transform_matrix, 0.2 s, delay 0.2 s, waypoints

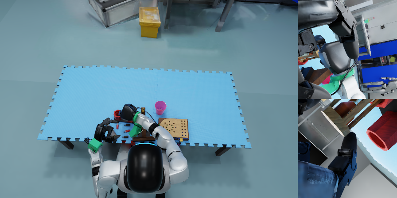R 385 100 93, 68 -6 -73, 8 100 -1, 58, tips 2 51 128, -1 119 121, -42 46 51. L 222 143 231, 13 -99 10, -87 -16 -48, 58, tips -9 -53 130, -10 -120 126, -46 -48 60. Camera -132 -2 1105, 52 -1 -85, 1 -100 2
right matrix: -0.725 0.077 0.684 0.385 0.051 0.997 -0.058 0.100 -0.687 -0.008 -0.727 0.093; gripper: 0.058; thumb: 0.002 0.051 0.128; index: -0.001 0.119 0.121; middle: -0.042 0.046 0.051
left matrix: -0.485 -0.866 0.126 0.222 0.024 -0.158 -0.987 0.143 0.874 -0.475 0.097 0.231; gripper: 0.058; thumb: -0.009 -0.053 0.130; index: -0.010 -0.120 0.126; middle: -0.046 -0.048 0.060

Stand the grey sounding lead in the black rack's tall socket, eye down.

right matrix: -0.721 0.081 0.688 0.385 0.052 0.997 -0.063 0.101 -0.691 -0.010 -0.723 0.094; gripper: 0.065
left matrix: -0.482 -0.866 0.129 0.221 0.022 -0.159 -0.987 0.142 0.876 -0.473 0.096 0.230; gripper: 0.064; thumb: -0.008 -0.054 0.130; index: -0.010 -0.119 0.126
